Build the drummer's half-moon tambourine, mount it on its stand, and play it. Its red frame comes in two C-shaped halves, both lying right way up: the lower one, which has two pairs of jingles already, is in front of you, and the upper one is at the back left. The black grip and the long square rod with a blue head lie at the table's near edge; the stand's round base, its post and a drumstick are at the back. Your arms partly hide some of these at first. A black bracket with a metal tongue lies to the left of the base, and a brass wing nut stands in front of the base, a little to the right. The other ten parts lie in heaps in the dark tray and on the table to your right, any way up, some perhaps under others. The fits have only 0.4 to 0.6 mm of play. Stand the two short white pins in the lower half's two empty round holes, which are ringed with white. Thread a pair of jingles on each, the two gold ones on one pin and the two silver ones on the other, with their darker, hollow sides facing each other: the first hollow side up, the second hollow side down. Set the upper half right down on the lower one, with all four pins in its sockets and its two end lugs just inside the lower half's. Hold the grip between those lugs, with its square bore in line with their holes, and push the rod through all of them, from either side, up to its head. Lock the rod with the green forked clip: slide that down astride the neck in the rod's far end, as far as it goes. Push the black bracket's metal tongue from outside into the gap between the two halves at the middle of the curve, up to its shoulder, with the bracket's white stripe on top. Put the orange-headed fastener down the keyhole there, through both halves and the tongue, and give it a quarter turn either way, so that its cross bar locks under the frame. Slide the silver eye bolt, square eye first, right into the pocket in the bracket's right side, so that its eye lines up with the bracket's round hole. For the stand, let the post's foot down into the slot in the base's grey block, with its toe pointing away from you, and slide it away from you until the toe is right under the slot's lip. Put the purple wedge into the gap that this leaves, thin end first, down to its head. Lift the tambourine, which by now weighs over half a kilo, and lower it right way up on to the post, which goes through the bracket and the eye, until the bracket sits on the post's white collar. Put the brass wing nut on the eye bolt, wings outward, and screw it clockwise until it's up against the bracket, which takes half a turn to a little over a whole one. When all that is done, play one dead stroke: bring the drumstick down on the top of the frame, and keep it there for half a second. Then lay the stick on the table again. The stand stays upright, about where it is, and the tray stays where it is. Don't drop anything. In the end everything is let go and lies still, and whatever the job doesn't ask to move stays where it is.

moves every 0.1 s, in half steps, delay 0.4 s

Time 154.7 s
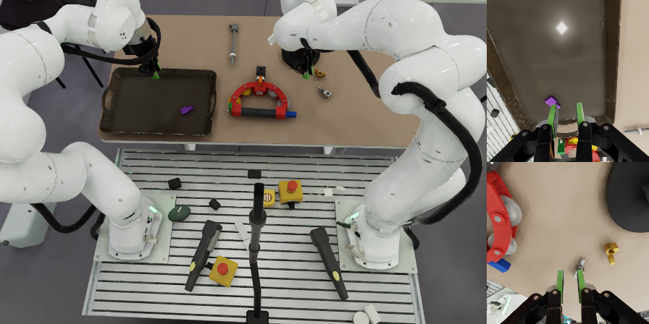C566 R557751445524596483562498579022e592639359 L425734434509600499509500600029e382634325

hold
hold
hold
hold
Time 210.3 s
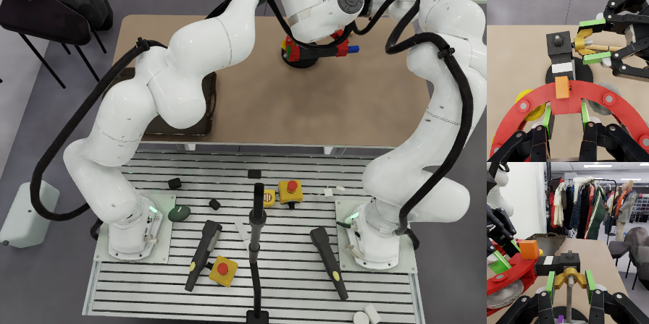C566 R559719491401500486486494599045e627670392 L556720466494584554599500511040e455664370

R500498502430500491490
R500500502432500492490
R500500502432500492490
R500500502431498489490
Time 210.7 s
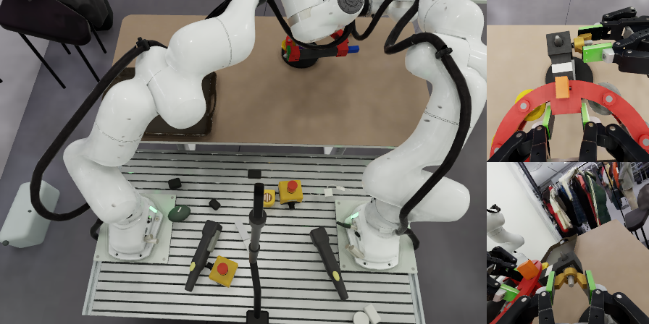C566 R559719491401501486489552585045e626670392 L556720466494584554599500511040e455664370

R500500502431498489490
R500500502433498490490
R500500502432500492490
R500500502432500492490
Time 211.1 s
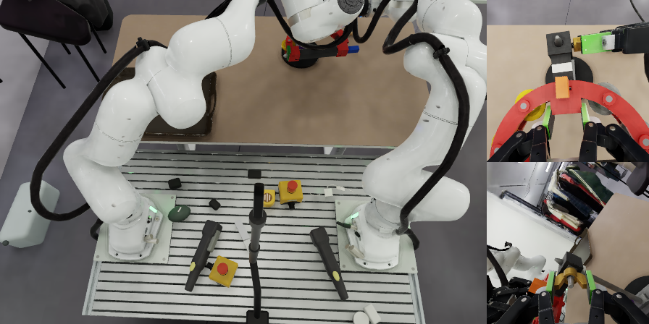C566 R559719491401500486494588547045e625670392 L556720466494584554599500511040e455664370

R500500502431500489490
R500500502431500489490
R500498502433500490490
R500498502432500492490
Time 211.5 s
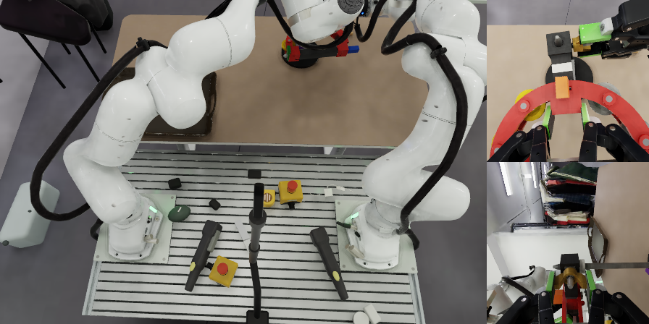C566 R559719491401500486500600502045e624670393 L556720466494584554599500511040e455664370

R500498502430500491490
R500498502431500489490
R500498502431500489490
R500498502433500490490
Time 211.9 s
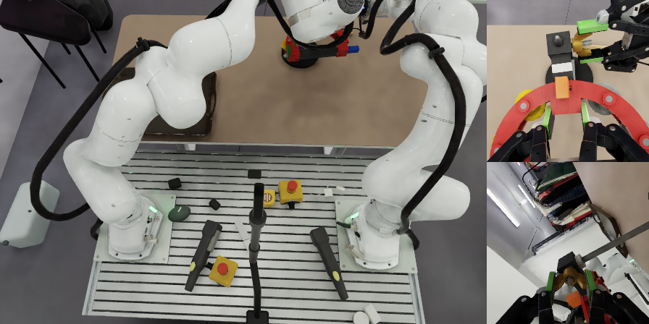C566 R559720491401500486507587452045e623670393 L556720466494584554599500511040e455664370

R500498502432500492490e506502499
R500498502432500492490e506502499
R500498502433500490490
R500500502431500489490
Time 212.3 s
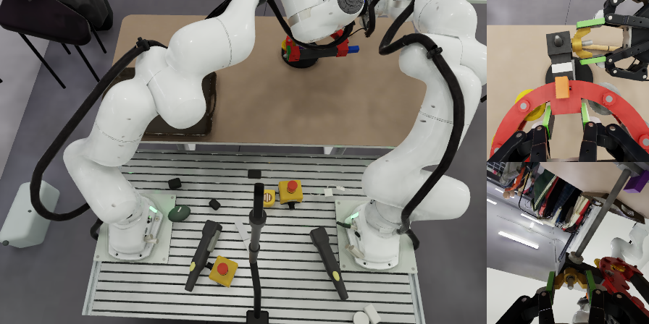C566 R558720491401500486513544411045e622670393 L556720466494584554599500511040e455664370

R500500502435500490490
R500500500439500491490
R500500500448500493490
R500500500459500493490
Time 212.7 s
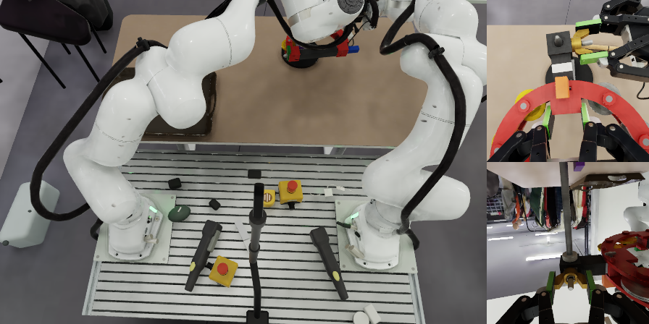C566 R558719491401500486514492401045e623670393 L556720466495584554599500511040e455664370

R500498500460500494490
R500498502462500494490
R500498502464500496490
R502498502464500496490
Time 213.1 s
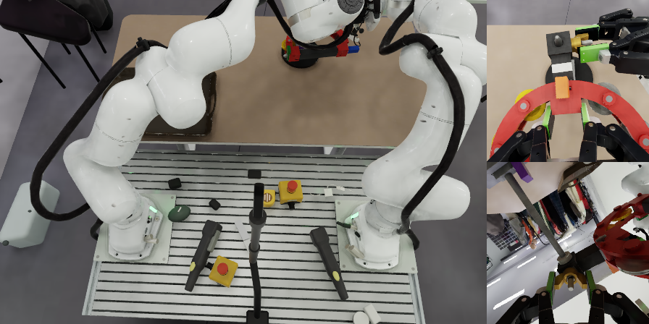C566 R558719491401500486512450414045e622669393 L556720466495584554599500511040e455664370

R502498502474500496490
R500498500484500499490
R500500500492500498490
R502500500
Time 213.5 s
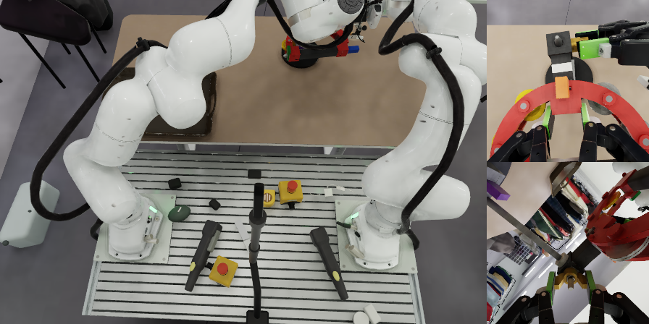C566 R558719491401500486510428431045e622669393 L556720466495584554599500511040e455664370

R502500500
R502500502
R502500502
R502500502498500500514 L500500500500500500514
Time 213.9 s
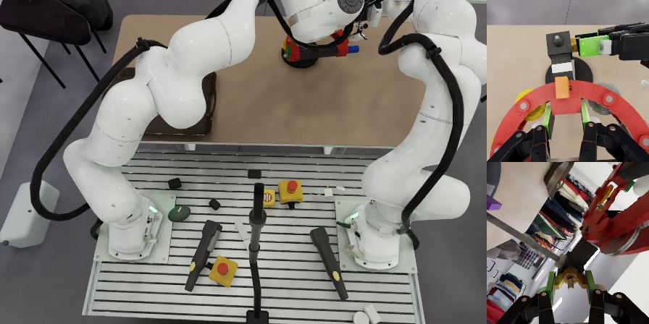C566 R558719491401500486509421439045e622669393 L556720466495584554599499511040e455664370

R502500502498500500514 L500500500500500500509
R502500502500500500514 L500500500500500500509
R500502500500498500508 L500494502
L498488500
L496496499
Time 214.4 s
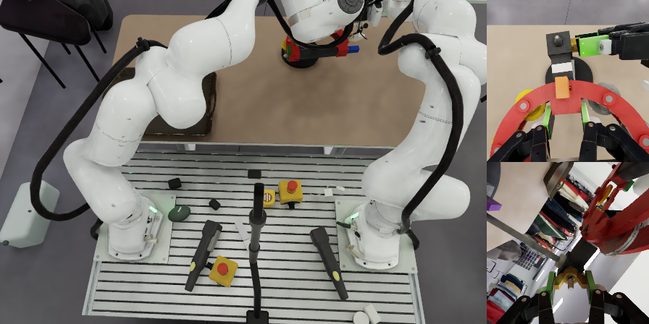C566 R558719491401500486508421439045e622669393 L556720466495584554599499511040e455664370

L498500498
hold
hold
hold
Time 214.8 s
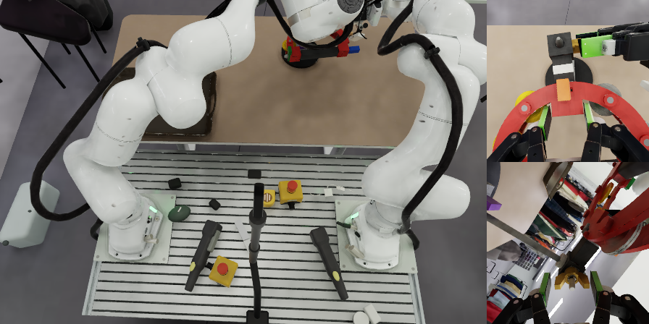C566 R558719491401500486509421440059e622670393 L556720466495584554599499511049e456664370

hold
hold
hold
R512500501 L500490498
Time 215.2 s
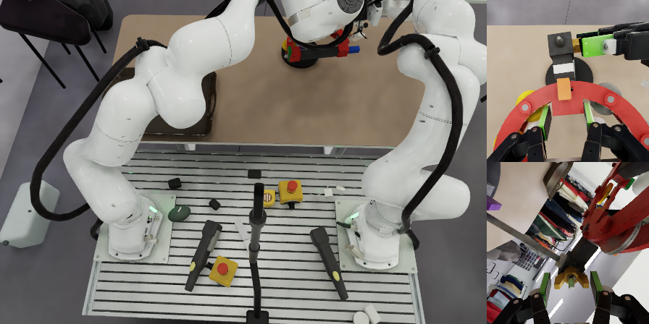C566 R558719491401500486509421440059e622670393 L556720466495584554599499511049e455664370

R522500503 L501480496
R541500507504500501476 L500456492
R551502509508500500476 L501440488
R541504509526496495479 L473440482495504505500
R525504509541494490488 L446452476488510508500
R506506511550492488500 L407468474484514509500
R506510511554492489500 L390476470481516510500
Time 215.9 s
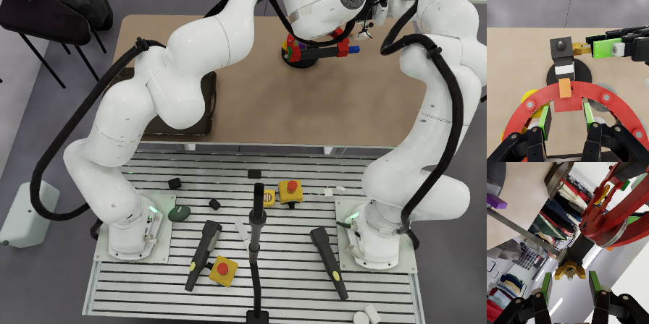C566 R564719492401500486509422438051e624671393 L556714465495584555599499511049e454662369

R510514510555490489500 L384490467482516508500
R510514512556488487500 L389492466482514506500
R508514512556484487500 L387496465483514502500
R508514512555484489500 L387496465483514502500
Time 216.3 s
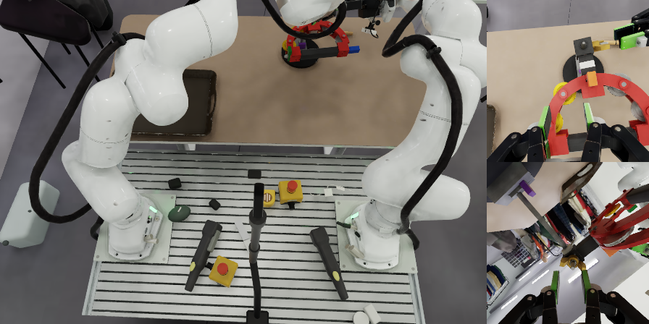C566 R569719494402509484508440420034e625672394 L546704461493587550600505505049e447654367

R510518512553482491500 L386502467485514501500
R512520513553480491500 L388504468486512499500
R509520514554478489500 L389508466485512495500
R509520516551476491500 L389508466485514495500
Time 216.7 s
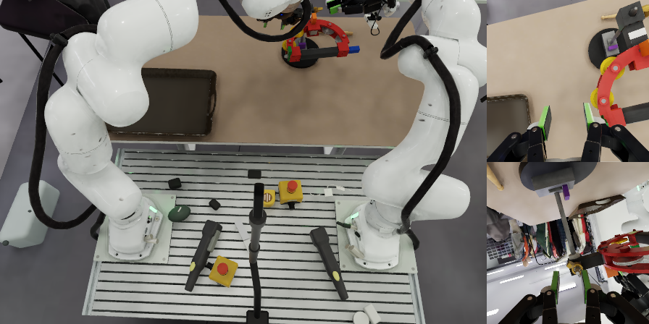C566 R571722496405527482514483402034e623673394 L518701454493592538599511492049e427639356

R509520514551474491500 L390514468485516493500
R511524515551474491500 L392518469484516490500
R512524513549472490500 L411520475486512491500
R510522512549470490500 L433518479490510492500
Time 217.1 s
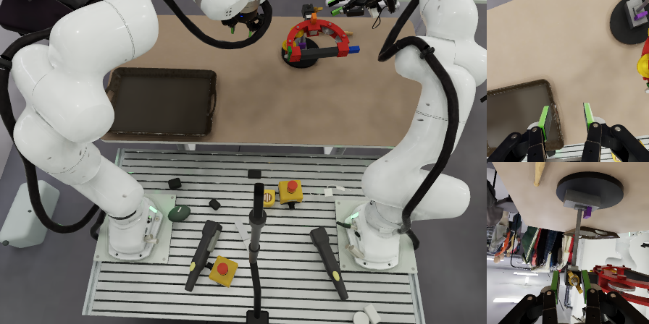C566 R574725498411541481530521407034e622674395 L494702447496596528598509482049e413633342

R511522517547468490500 L476510489495506495500
R511524515547468492500 L497502497
R511526515547466492500 L506498501
R512526513545466491500
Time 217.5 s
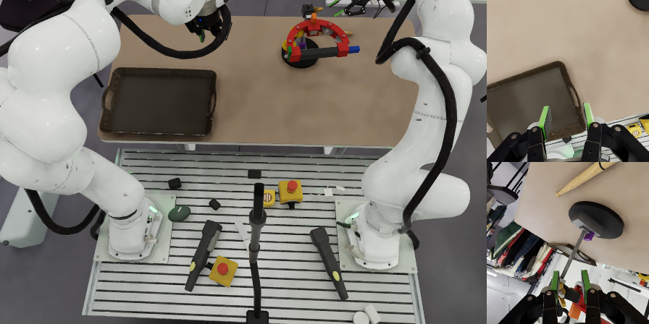C566 R576730500418554481550551430034e620675396 L472705441503598518596502472049e402631331

R510524512543464489500
R509524514543462489500
R509526514541462490500
R510526512541460490500
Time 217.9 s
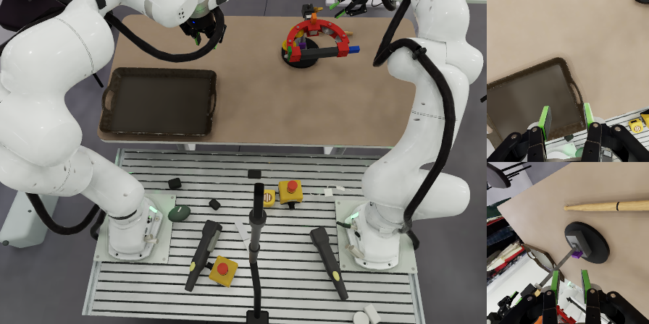C566 R579734503426566483567566466034e618676397 L470706440505599516596500470049e400631329

R512526513539458490500
R510526510539458490500
R508526512537458490500
R508526510537456490500
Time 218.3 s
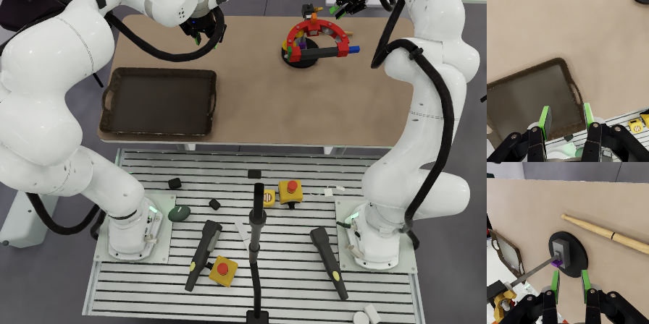C566 R581739506436576485575565509034e616676397 L470706440505599516596500471049e400631329

R506524510535454487500
R508526510534456487500
R506526510533454489500
R506526510531454488500
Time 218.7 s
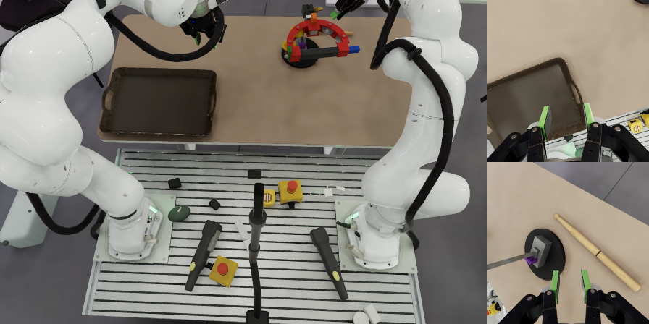C566 R584745508447584489570551551034e614674397 L470706440505599516596500470049e400631329

R507526508529454488500
R507524508530452486500
R505522507525456487500
R503518505523464489500
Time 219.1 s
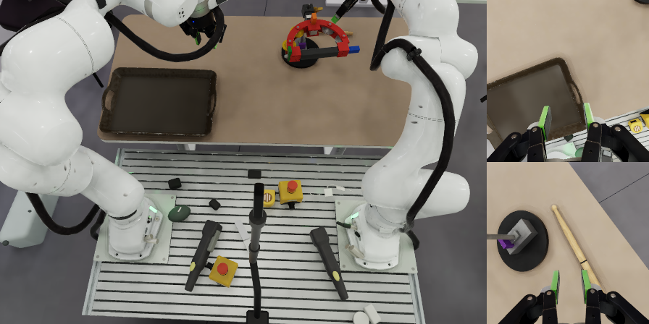C566 R585749510456590494552531579034e612671395 L470706440505599516596500470049e400631329

R501514504516476493500
R502508500509486496500e509494496
R502502502502492498500e510502500
hold
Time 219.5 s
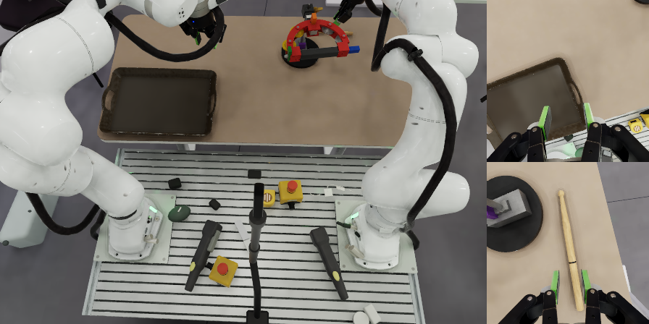C566 R587754512467595501520506598034e611668394 L470706440505599516596500470049e400631329

R498502502
R496502501
hold
hold
